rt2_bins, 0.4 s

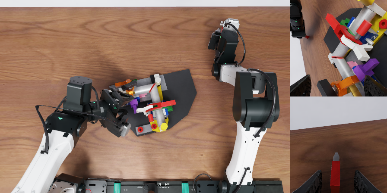R 611 -295 58, 90 -22 -38, -24 -97 0, 37. L 263 79 172, 33 -74 -59, -56 35 -75, 59. Camera 41 24 908, 32 0 -95, 0 -100 0

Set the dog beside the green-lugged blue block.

0 128 126 128 127 128 127 157 128 128 128 128 128 128 95
